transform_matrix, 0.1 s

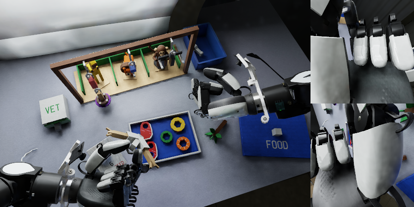R 475 -147 124, 86 24 -44, 37 -90 23, 21, tips 23 96 79, 27 53 85, 23 74 8, 41 72 -2, 58 70 -13. L 315 57 189, 69 -72 -1, -70 -67 -24, 14, tips 35 -91 67, 36 -55 75, 15 -76 6, 30 -74 -6, 46 -72 -18. Camera 225 27 636, 36 -7 -93, -20 -98 0
right matrix: 0.346 0.366 0.864 0.475 0.359 -0.902 0.238 -0.147 0.867 0.228 -0.444 0.124; gripper: 0.021; thumb: 0.023 0.096 0.079; index: 0.027 0.053 0.085; middle: 0.023 0.074 0.008; ring: 0.041 0.072 -0.002; little: 0.058 0.070 -0.013
left matrix: -0.165 -0.704 0.691 0.315 -0.175 -0.669 -0.723 0.057 0.971 -0.240 -0.013 0.189; gripper: 0.014; thumb: 0.035 -0.091 0.067; index: 0.036 -0.055 0.075; middle: 0.015 -0.076 0.006; ring: 0.030 -0.074 -0.006; little: 0.046 -0.072 -0.018

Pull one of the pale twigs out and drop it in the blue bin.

right matrix: 0.267 0.413 0.870 0.448 0.404 -0.868 0.288 -0.131 0.875 0.274 -0.399 0.127; gripper: 0.027
left matrix: -0.163 -0.704 0.692 0.315 -0.174 -0.670 -0.722 0.057 0.971 -0.238 -0.013 0.189; gripper: 0.000
